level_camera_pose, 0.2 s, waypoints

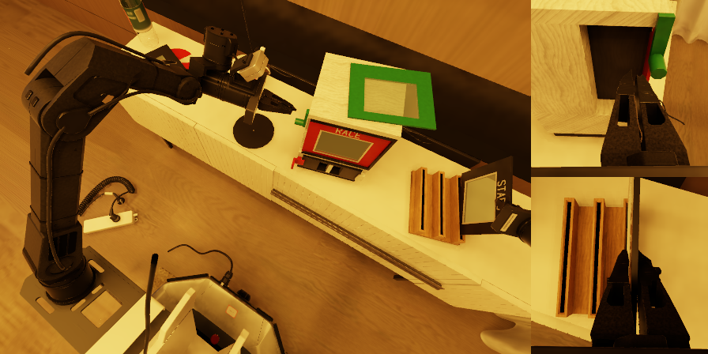R 490 491 138, 18 68 71, 97 1 -26, 4. L 49 431 334, 95 17 -28, -28 0 -96, 0. Camera 919, 0 92 38, 100 0 0
R623623285518568571597501474004 L512608333595517472472500404000

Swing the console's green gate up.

R622623282519571568597500474000 L517608330594517472472500404000
